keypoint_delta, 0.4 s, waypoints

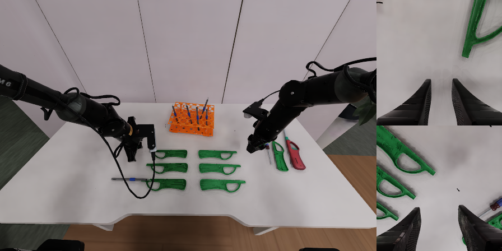R 235 388 294, -9 99 9, 75 1 66, 46. L -192 438 338, 3 92 39, 16 38 -91, 23. Camera 479, 0 70 71, 100 -1 0

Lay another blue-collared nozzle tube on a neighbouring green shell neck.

R500500500496500497503500503 L482504574620439549598429548
